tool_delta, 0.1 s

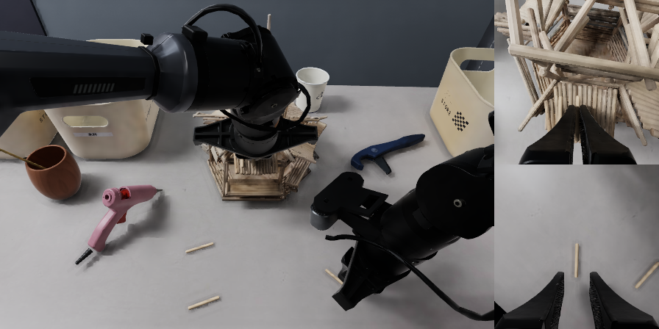R 148 410 211, -18 97 18, 71 0 70, 26. L 13 346 375, -1 87 49, 100 0 2, 3. Camera 463, 1 71 71, 100 -1 0

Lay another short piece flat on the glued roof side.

R500500500500500500501 L500500500500500500497
